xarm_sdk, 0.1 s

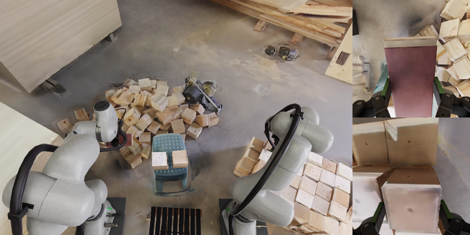R 440 -716 -72, -11 6 -99, 84 -53 -13, 90. L 356 298 163, 0 0 -100, 99 11 0, 71. Camera -180 -15 1244, 54 -1 -84, 0 -100 2
right.set_servo_cartesian([440.0, -716.0, -71.9, -172.7, 0.5, 57.9])
right.set_gripper_position(847)
left.set_servo_cartesian([356.4, 298.0, 163.3, 179.9, -0.1, 96.4])
left.set_gripper_position(668)

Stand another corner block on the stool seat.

right.set_servo_cartesian([444.9, -715.4, -73.6, -173.2, 0.0, 57.8])
right.set_gripper_position(850)
left.set_servo_cartesian([356.5, 297.9, 163.6, 179.9, -0.1, 96.4])
left.set_gripper_position(289)
